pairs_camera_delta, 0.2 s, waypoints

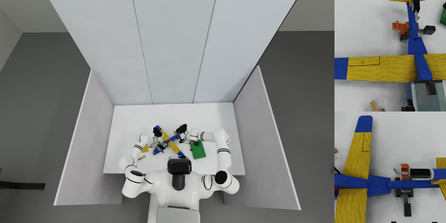R 139 240 1491, -12 25 96, 81 -53 24, 55. L -41 296 1504, 40 36 85, 60 60 -53, 44. Camera 1522, -2 -46 -89

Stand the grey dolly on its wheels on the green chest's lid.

R: position x=-3 y=+2 z=-1 rotation rx=-0.4 ry=-0.6 rz=-0.2 grip=+1 | L: position x=+0 y=+0 z=+0 rotation rx=+0.0 ry=-0.1 rz=+0.0 grip=-44
